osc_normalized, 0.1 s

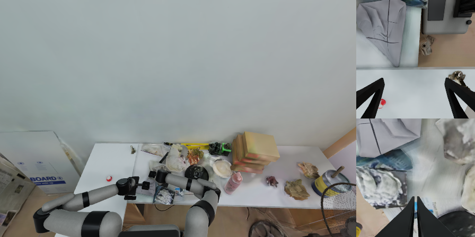R 377 -19 93, 10 1 -100, 95 -29 9, 4. L 295 174 162, -3 -1 -100, -100 1 3, 89. Camera -54 -70 1204, 69 -4 -72, -3 -100 3

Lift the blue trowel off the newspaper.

[0.031, 0.012, -0.036, -0.011, 0.001, -0.010, 0.93, 0.000, 0.000, 0.000, 0.000, 0.000, 0.000, -0.98]
